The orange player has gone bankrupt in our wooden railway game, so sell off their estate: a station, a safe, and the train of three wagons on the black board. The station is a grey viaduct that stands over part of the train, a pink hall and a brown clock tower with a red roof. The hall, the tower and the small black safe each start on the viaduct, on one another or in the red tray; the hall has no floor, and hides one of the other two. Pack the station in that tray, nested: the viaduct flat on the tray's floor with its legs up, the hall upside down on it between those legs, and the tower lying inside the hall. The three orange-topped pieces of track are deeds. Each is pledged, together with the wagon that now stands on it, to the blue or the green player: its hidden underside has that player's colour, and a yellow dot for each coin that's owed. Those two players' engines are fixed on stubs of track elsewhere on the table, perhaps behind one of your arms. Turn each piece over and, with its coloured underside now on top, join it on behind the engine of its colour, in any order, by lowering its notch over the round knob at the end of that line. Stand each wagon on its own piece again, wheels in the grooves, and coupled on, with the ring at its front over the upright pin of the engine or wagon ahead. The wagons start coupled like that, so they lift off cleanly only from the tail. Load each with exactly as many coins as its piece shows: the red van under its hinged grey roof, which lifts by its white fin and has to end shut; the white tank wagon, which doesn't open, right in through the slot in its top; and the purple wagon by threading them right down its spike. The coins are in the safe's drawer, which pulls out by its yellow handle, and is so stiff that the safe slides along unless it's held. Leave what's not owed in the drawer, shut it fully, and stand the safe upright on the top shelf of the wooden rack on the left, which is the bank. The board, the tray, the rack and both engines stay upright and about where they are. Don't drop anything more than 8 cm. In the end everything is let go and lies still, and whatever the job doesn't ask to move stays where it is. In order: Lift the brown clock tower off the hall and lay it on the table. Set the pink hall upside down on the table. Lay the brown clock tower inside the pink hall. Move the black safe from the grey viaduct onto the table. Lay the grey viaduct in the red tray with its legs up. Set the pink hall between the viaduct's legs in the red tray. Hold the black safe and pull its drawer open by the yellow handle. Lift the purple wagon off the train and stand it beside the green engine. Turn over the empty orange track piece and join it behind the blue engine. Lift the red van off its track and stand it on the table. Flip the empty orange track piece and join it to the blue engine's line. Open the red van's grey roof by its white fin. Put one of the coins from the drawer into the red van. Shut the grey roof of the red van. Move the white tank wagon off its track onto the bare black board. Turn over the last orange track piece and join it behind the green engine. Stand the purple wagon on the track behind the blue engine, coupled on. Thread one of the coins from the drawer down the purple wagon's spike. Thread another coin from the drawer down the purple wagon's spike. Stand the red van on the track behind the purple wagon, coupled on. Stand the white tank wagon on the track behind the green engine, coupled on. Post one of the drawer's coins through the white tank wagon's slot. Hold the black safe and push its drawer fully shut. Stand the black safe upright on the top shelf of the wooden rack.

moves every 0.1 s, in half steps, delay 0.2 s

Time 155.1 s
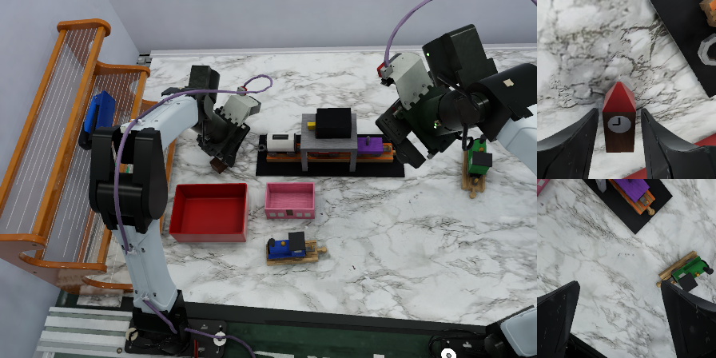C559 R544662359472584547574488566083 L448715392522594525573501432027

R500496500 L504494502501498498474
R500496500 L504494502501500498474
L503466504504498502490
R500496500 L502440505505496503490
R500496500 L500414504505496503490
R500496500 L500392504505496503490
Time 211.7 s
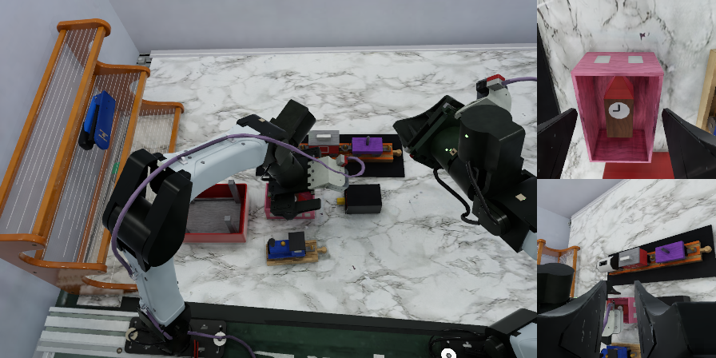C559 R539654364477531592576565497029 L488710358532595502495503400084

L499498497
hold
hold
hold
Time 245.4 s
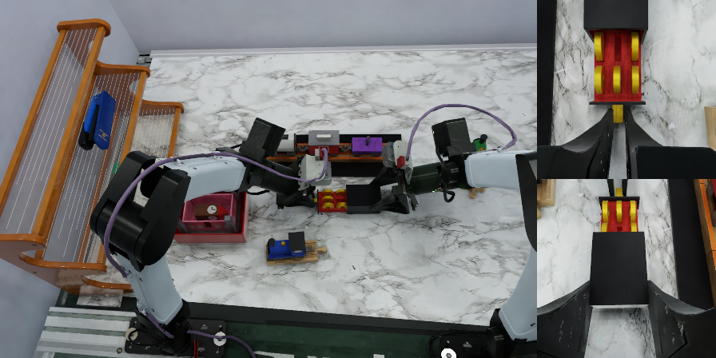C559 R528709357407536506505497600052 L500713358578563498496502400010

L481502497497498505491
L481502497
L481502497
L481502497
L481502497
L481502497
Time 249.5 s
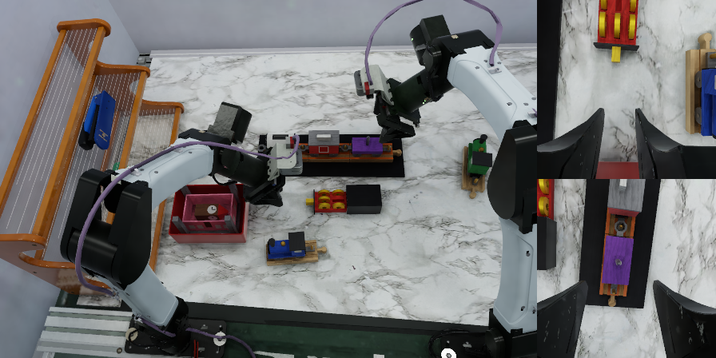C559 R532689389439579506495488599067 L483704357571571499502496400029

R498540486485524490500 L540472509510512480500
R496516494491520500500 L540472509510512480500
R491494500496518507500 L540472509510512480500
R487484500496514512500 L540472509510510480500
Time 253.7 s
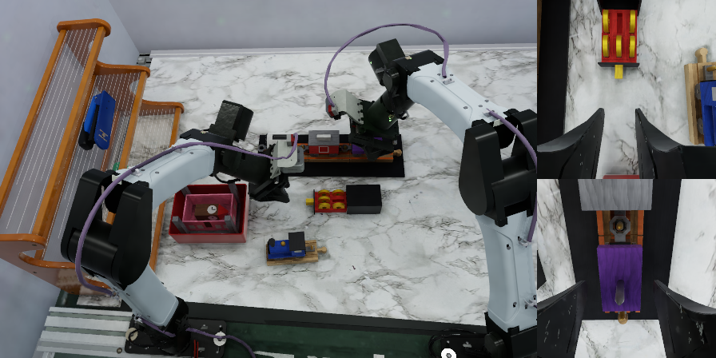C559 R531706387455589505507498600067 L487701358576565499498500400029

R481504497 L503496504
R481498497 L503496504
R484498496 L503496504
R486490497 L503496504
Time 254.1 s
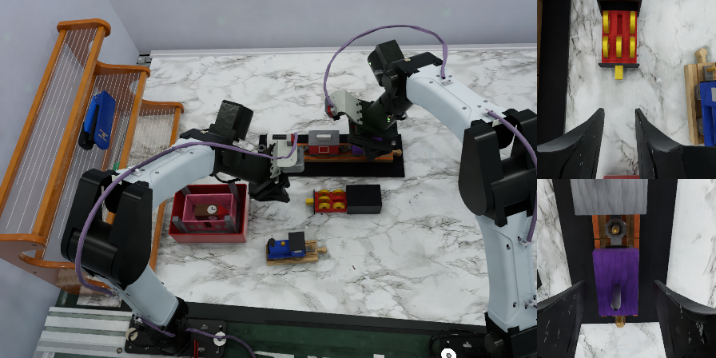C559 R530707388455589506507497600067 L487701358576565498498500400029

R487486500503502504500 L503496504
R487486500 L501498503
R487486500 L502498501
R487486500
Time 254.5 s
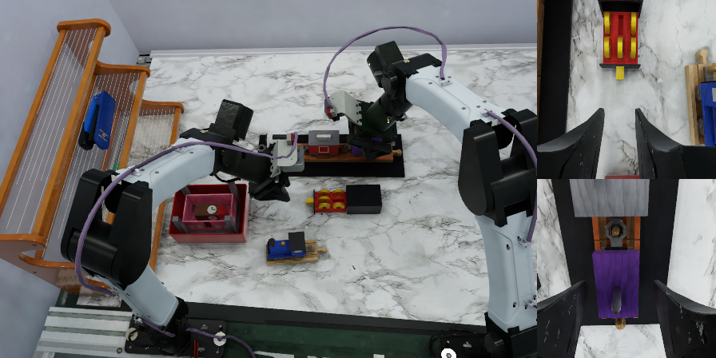C559 R530707388455589506507497600067 L487700359577564499498501400029

R487486500
R487486500
R487486500
R487486500
R487486500
R487486500
R487486500
R489488499
R494488499
R497488501
R500488500
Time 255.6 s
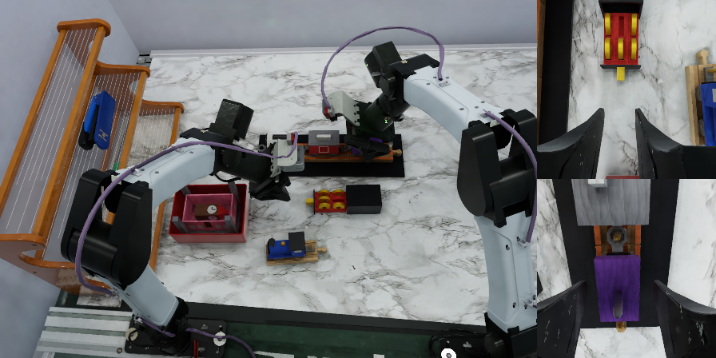C559 R529707388454589506507497600067 L487700359577564499498501400029

R500488500
R500488500
R500488500
R500488500
R500488500
R500488500
R500490500
R500490500
R500492500
R500494500
hold
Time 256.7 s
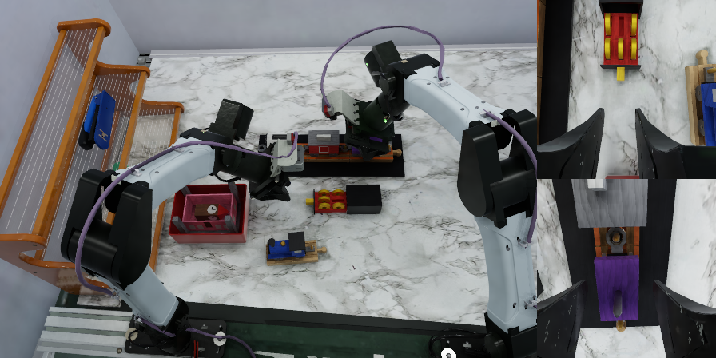C559 R529706388454589507508496600067 L487700359577564499498501400029

hold
hold
hold
hold
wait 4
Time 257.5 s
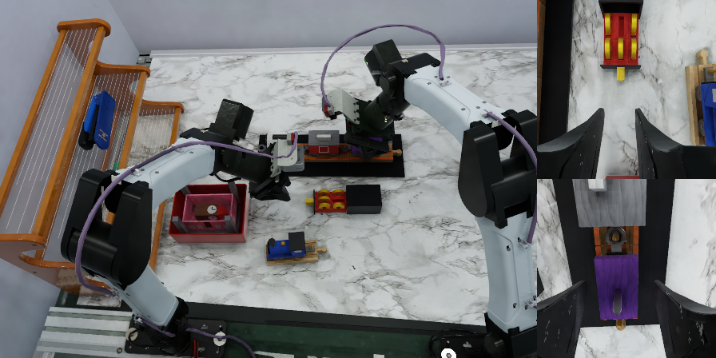C559 R529706388454589508508496600067 L487700359577564499498501400029

hold
R501502498500500500460
R501502498500500500460
R501502498500500500460
R500500500500500500463
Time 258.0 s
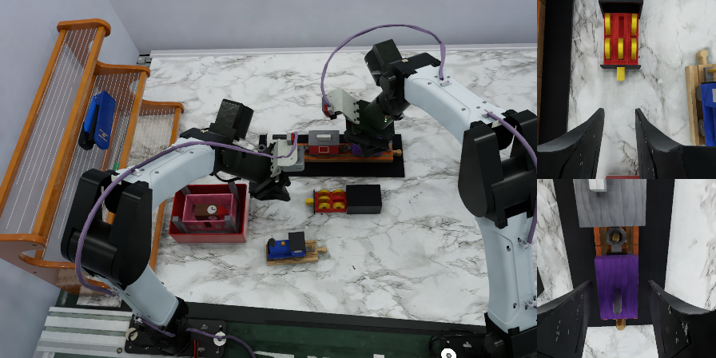C559 R529706388454588507508496600038 L487700359577564499498501400029

R500500500500500500463
R500500500500500500463
R496474498501498503490
R493448496501498507490
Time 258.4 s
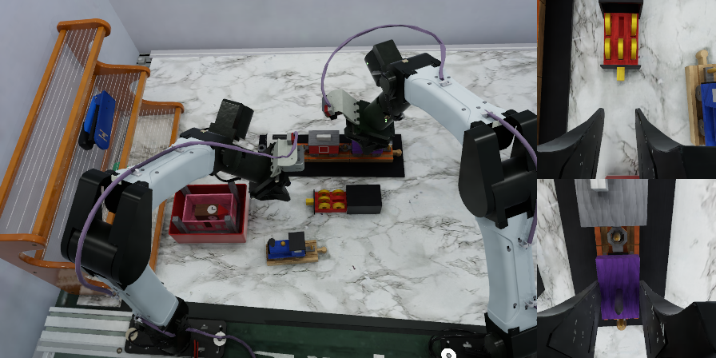C559 R529706388454588507508496600038 L487700359577564499498501400029

R499430497501498507490
R507412504504500506490
R521398504504500504490
R535394497
R555410497500514496490
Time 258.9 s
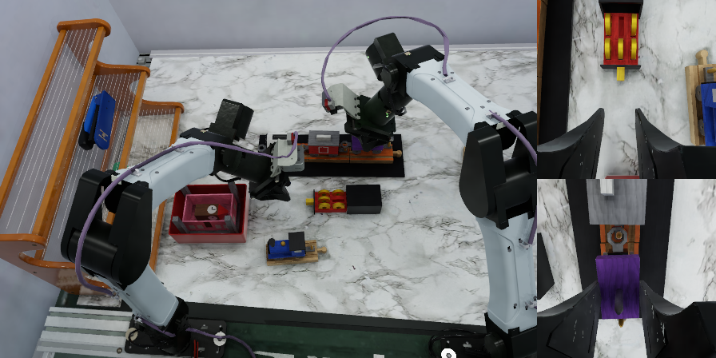C559 R528698387452588507508496600038 L487700359577564499498501400029

R572428498496528489490
R581474507494556486490
R589510518491580482490
R593534524493600483490
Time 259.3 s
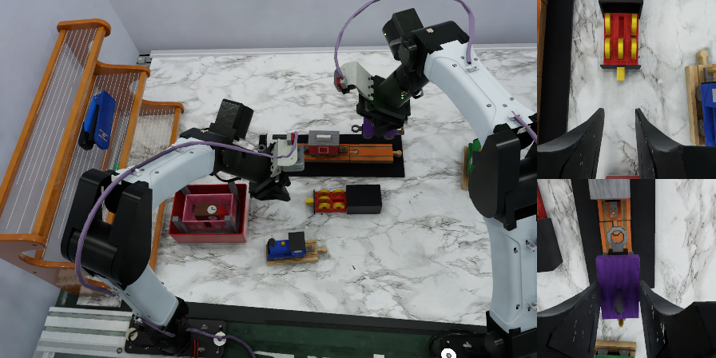C559 R536687388454588511518497598038 L487700359577564499498501400029

R594544532496610482490
R590540539503616486490
R589530545510618489490
R588522542519620494490
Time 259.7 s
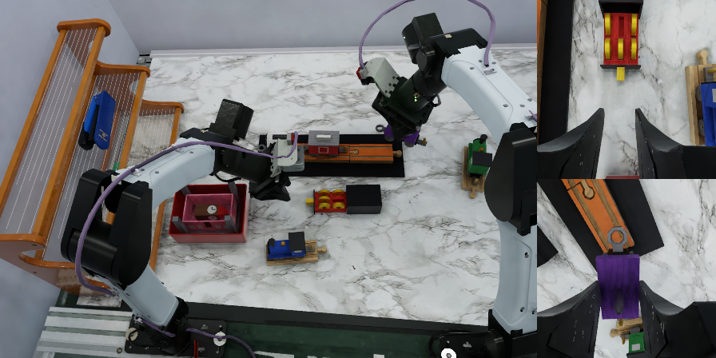C559 R549694387470593520560502580038 L487700359577564499498501400029

R587518541521620497490
R587514541527620500490
R586510543530618502490
R569522541530596502490
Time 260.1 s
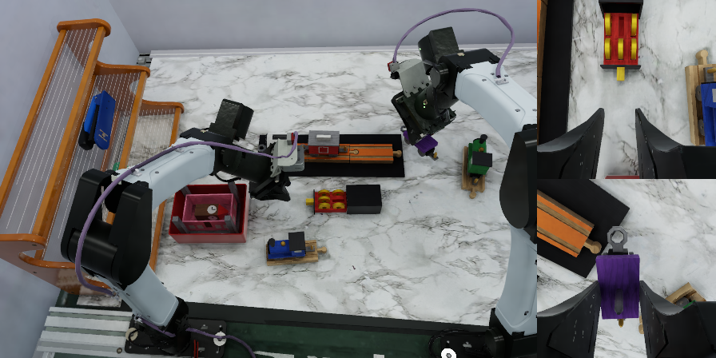C559 R559700387487593533593500538038 L487700359577564499498501400029

R554532540527574500490
R536542540521546497490
R523548539516528495490
R518532536513516493490
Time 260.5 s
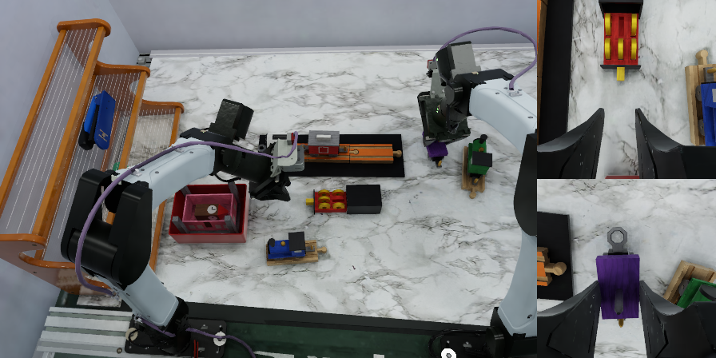C559 R567706388499591541600501500038 L487700359577564499498501400029

R518524531509512491490
R513518527507506490490
R508518520504504491490
R509518518504502491490
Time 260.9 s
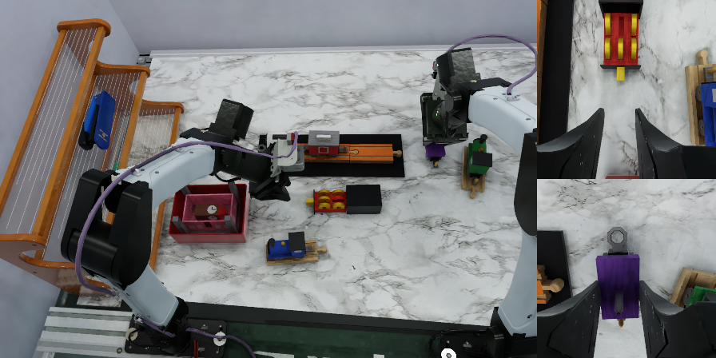C559 R567708390500589545600502496038 L487700359577564499498501400029

R510520516503502490490
R510520516503502490490
R511520514502502492490
R511518514502502492490
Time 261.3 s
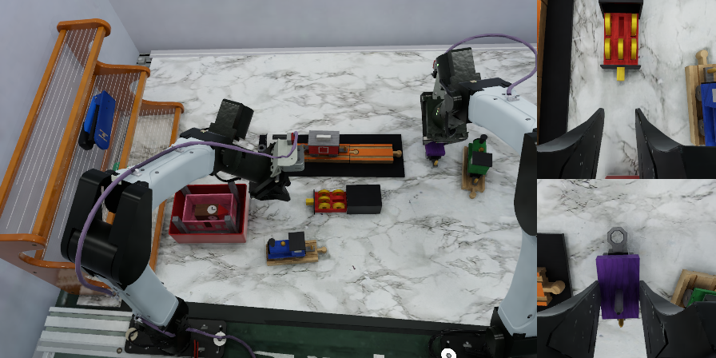C559 R567708391500589546600502496038 L487700359577564499498501400029

R509518513502502492490
R509520513503502490490
R511520514503502490490
R511518514502502492490
R510516516503502490490
R510516516503502490490
R510516516503502490490
R510516516503502490490
R508518511503502495490
R503520504
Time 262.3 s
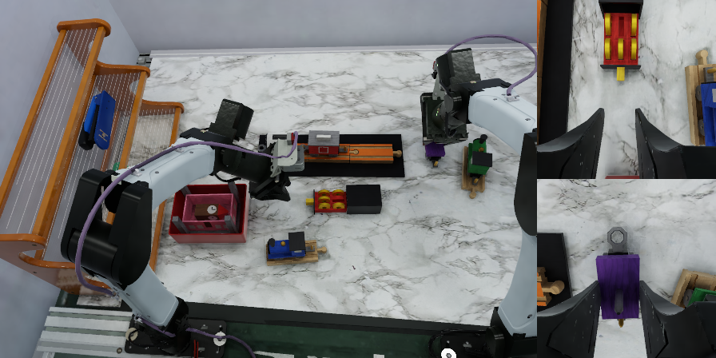C559 R567708390500589546600502496038 L487700359577564499498501400029

R498520495500500500490
R498520490499498502490
R498510495
R496502503
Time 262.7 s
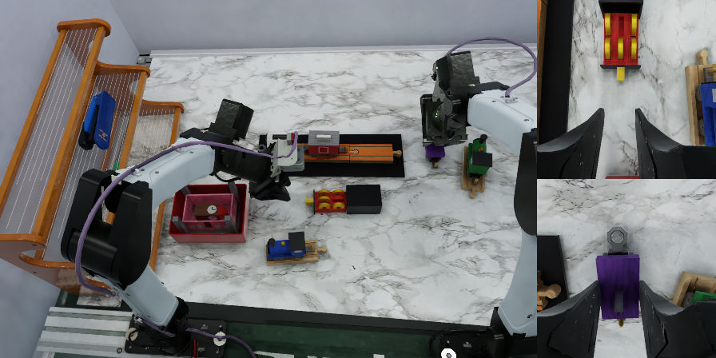C559 R568710390501589545600501495038 L487700359577564499498501400029

R498500504
R498500504
R498500504
R498500504
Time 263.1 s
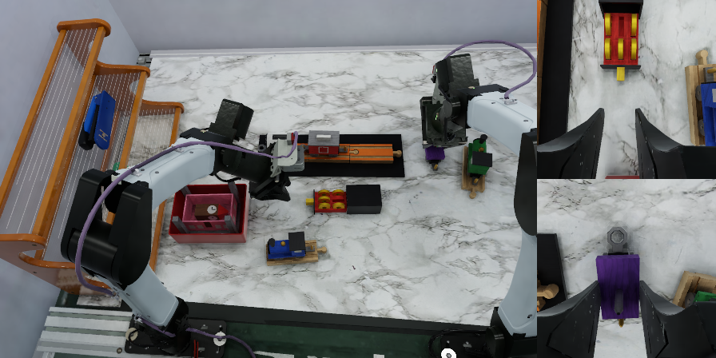C559 R567710390501589546600501496038 L487700359577564499498501400029

hold
R498500504
R498500504
hold
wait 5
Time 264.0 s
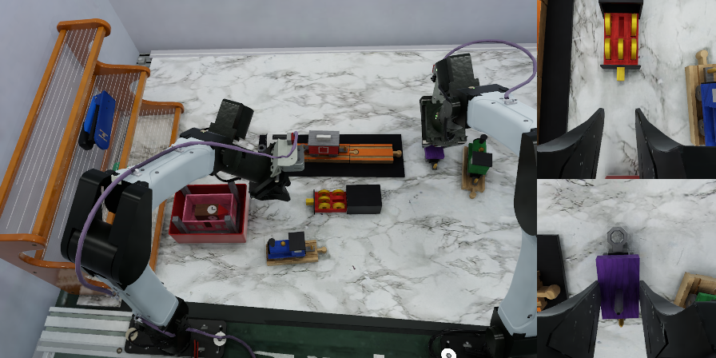C559 R567710390500588547600502496038 L487700359577564499498501400029

R500502500500500500519
R500502500500500500519
R500502500500500500518
hold
R500502496
R501504494
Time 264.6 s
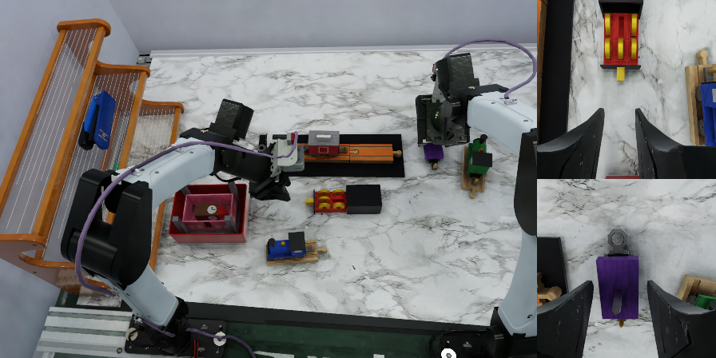C559 R567710391500588548600502496055 L487700359577564499498501400029

R501502494
R500478496502502501500 L512488517499498506506
R498452495504504502500 L525474535497498510506
R499430488 L545450554498498508510
R498408481 L550448556496498509507
R509388455506502501500 L554458554493496510511
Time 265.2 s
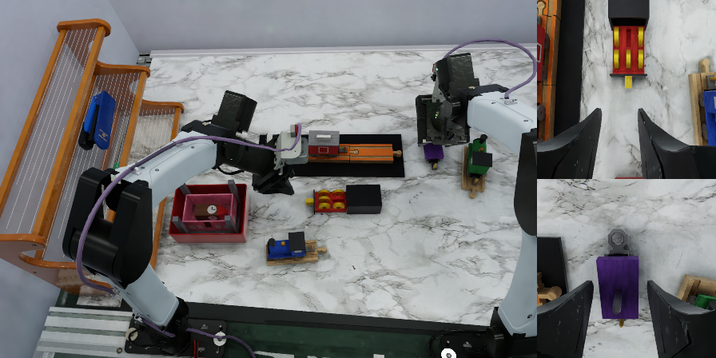C559 R567709390500588547600502496055 L493692364578563500496505400037

R519380431507502499500 L562464556490496511507
R532372400512502499500 L569484555490496511513
R544378377513502497500 L570500553489494512510
R550392369512502495500 L571528547489494512515
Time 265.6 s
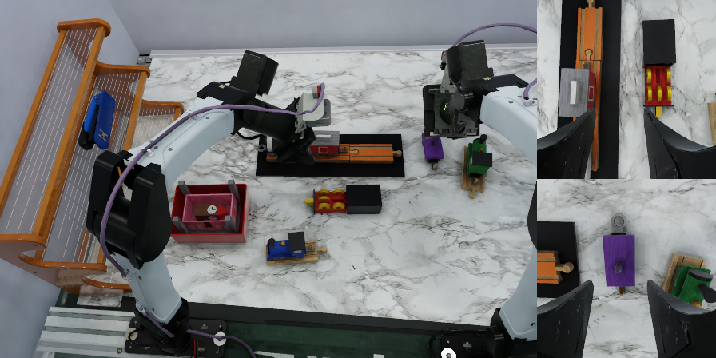C559 R568692385500585553600503496055 L505680375580560501495508400050

R550402375513504493500 L575542547491492513509
R541424395508502493500 L585564549492492512511
R535444408504502493500 L594578554494492513506
R524476438496502494500 L595606548494492513500
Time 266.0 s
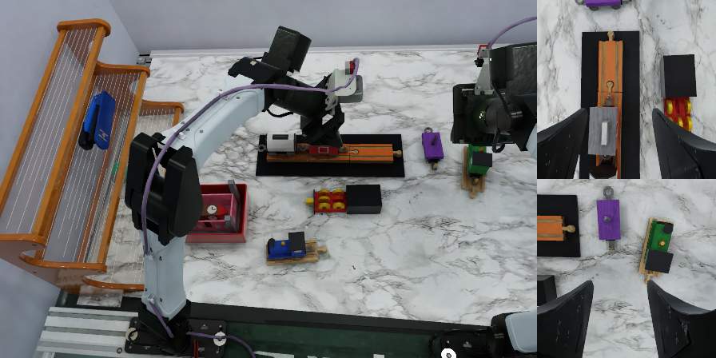C559 R574672367502577564600502495055 L520680383579561499493507400066

R516502459491502496500 L592624540493492514500
R508518479488500496500 L563630523493492514500
R504524491490500497500 L544620515494490513500
R503520495492500498500 L517580515499490511500
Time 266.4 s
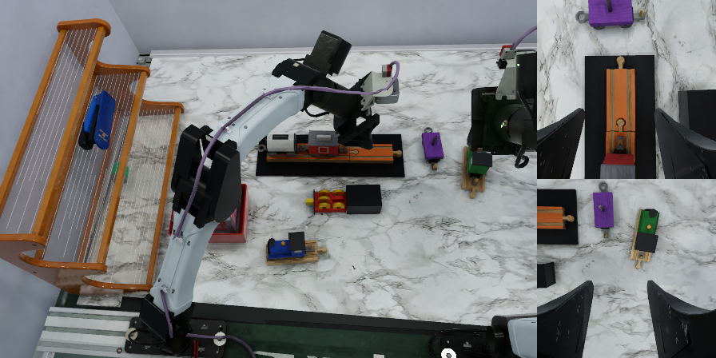C559 R576667362503575566600501495055 L536695387577563495492502400069

R504520496492500498500 L504544520504490506500
R507518495492502498500 L495522518503494504500
R506518496492502498500 L495512513504496502500
R507516495492502498500 L492512512
